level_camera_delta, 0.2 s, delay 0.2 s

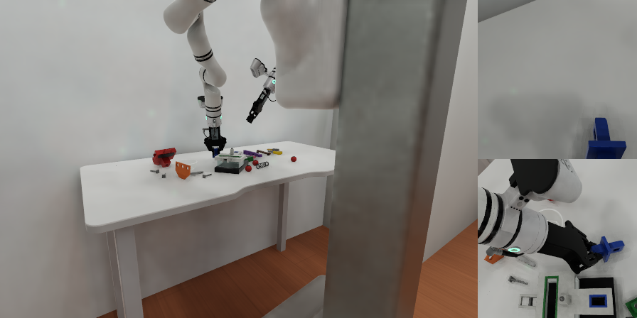R 46 84 1009, -52 84 -17, 20 31 93, 22. L -95 221 1007, -1 90 43, 100 -3 7, 16. Camera 273, 0 24 97, 100 0 0

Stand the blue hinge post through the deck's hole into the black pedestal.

R500500500500500500501 L504468500505471483484
